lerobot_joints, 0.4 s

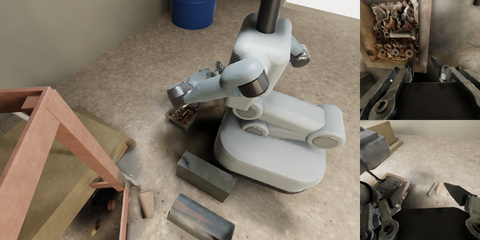R joints -114 72 28 122 12 -14 4, 304 -218 231, 80 11 -58, 14 -99 2, 101. L joints 11 -91 80 -81 -137 6 -78, 252 -92 94, 8 15 -99, -23 -96 -16, 39. Camera 59 737 1158, 21 -53 -82, -93 -36 0
{"right_j1.pos": -113.8, "right_j2.pos": 71.8, "right_j3.pos": 27.8, "right_j4.pos": 122.2, "right_j5.pos": 12.0, "right_j6.pos": -14.1, "right_j7.pos": 3.5, "right_grip.pos": 100, "left_j1.pos": 11.3, "left_j2.pos": -91.1, "left_j3.pos": 80.5, "left_j4.pos": -80.6, "left_j5.pos": -136.8, "left_j6.pos": 5.8, "left_j7.pos": -78.3, "left_grip.pos": 39}

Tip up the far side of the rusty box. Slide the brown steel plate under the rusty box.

{"right_j1.pos": -113.8, "right_j2.pos": 71.8, "right_j3.pos": 27.8, "right_j4.pos": 122.2, "right_j5.pos": 12.0, "right_j6.pos": -14.1, "right_j7.pos": 3.5, "right_grip.pos": 100, "left_j1.pos": 11.5, "left_j2.pos": -90.6, "left_j3.pos": 80.7, "left_j4.pos": -80.6, "left_j5.pos": -136.5, "left_j6.pos": 5.9, "left_j7.pos": -77.9, "left_grip.pos": 45}
